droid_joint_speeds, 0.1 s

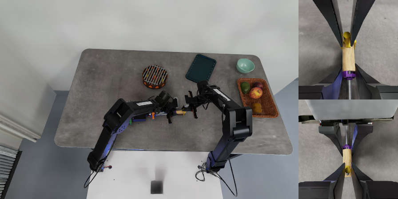R joints 6 101 69 -52 -34 -84, 321 -176 69, -3 51 -86, 100 6 0, 10. L joints -46 126 82 -6 26 33, 318 -137 25, 7 -71 -70, -100 -5 -5, 20. Camera -126 47 979, 49 -1 -87, 1 -100 2

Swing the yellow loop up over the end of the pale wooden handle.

[0.01, 0.00, -0.01, 0.00, 0.01, 0.00, 0.72, -0.01, 0.03, 0.01, -0.05, -0.14, -0.01, 0.62]
